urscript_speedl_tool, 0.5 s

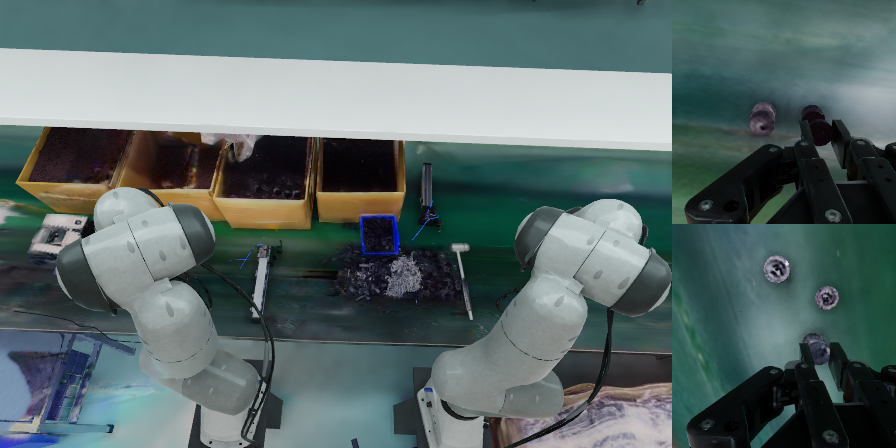R 689 1143 398, -4 100 1, 29 0 96, 19. L -527 1132 432, 0 100 -1, -100 0 -9, 21. Camera 1182, 1 88 48, 100 -1 0

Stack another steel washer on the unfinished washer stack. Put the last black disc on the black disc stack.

speedl(in_tool([-0.003, 0.000, 0.019, 0.00, 0.00, 0.00]), a=5) # right
rq_move(254) # right
speedl(in_tool([0.000, 0.000, 0.019, 0.00, 0.00, 0.00]), a=5) # left
rq_move(255) # left
